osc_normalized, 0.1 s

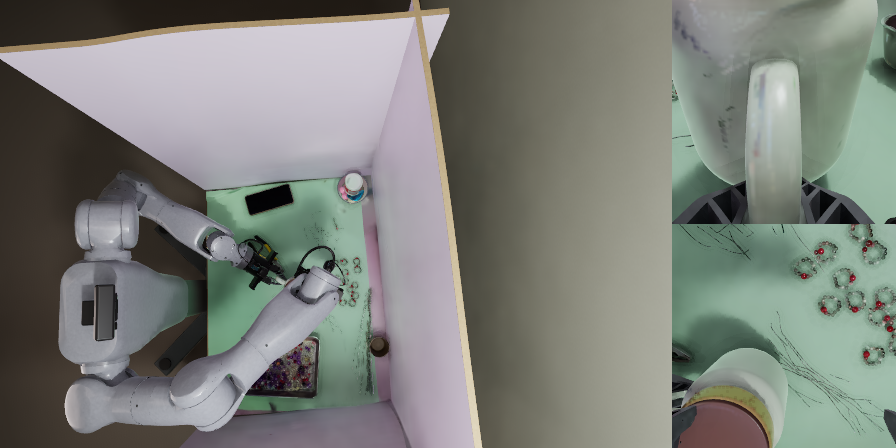R 477 31 233, -2 4 -100, 85 -53 -4, 82. L 349 40 58, 70 -48 -53, -57 -82 0, 13. Camera 536 47 1418, 0 13 -99, 100 -5 -1

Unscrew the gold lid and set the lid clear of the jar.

[-0.116, -0.049, -0.041, -0.087, 0.028, 0.094, -0.99, -0.048, -0.046, -0.021, -0.014, -0.001, -0.051, 1.00]
